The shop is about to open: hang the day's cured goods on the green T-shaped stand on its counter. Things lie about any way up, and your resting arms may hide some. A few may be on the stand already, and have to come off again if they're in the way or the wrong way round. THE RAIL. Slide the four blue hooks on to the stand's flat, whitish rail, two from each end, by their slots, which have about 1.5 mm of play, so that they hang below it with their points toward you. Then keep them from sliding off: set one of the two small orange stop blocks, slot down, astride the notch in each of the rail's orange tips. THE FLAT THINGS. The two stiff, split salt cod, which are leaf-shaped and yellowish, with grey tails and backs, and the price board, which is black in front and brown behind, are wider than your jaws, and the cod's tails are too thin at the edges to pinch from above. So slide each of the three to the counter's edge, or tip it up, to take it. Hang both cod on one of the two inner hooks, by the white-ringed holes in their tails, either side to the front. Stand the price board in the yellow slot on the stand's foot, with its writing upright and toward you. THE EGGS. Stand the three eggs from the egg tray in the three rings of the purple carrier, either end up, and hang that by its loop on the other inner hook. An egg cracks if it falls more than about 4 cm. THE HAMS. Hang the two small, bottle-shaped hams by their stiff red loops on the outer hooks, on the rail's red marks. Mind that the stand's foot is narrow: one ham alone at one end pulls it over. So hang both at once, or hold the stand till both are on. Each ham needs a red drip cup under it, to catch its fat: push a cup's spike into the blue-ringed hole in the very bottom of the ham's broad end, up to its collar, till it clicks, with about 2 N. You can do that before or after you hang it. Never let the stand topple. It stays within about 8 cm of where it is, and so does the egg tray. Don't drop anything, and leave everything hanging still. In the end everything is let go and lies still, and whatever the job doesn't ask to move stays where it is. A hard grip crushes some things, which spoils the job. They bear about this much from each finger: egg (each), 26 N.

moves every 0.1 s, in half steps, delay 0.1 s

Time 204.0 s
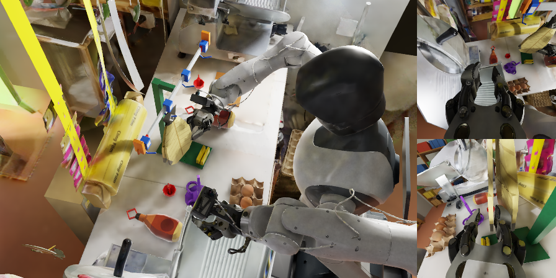C557 R481792439446500416417520553036e584765520 L491734342425557532539500592023e616702307

hold
hold
hold
R512502519
R521502534
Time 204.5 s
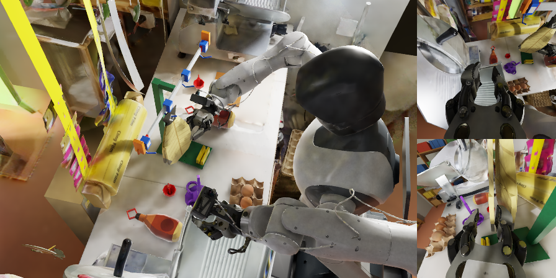C557 R482791439447500415417520552037e584765521 L491734342425557532539500592023e616702307

R521502539
R512502523
R512502517
R514500518
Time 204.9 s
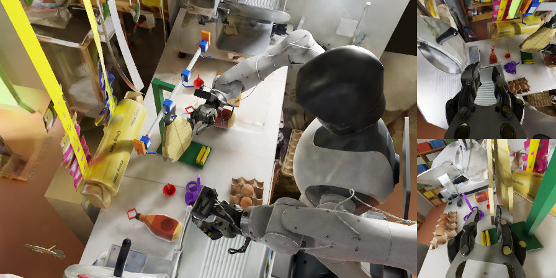C557 R485792445446500416417520553037e589765523 L491734342425557532539500592023e616702307

R512500519
R509502516
R509502511
R509502511
